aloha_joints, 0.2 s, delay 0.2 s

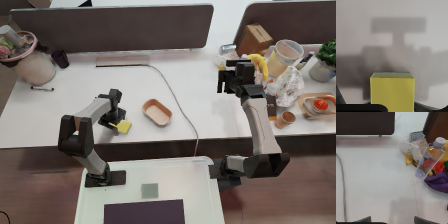R joints -1 73 79 -45 0 1, 340 -312 251, 78 -2 -63, -2 -100 0, 74. L joints -12 98 62 -52 -14 -77, 282 246 34, 9 23 -97, 91 -41 -1, 74. Camera -162 2 957, 48 -3 -88, -7 -100 0
[-0.214, 1.709, 1.078, -0.903, -0.242, -1.351, 1.00, -0.009, 1.267, 1.381, -0.793, 0.009, 0.009, 1.00]

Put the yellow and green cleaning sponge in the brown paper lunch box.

[-0.217, 1.733, 1.085, -0.900, -0.247, -1.352, 1.00, -0.009, 1.267, 1.381, -0.793, 0.009, 0.009, 1.00]
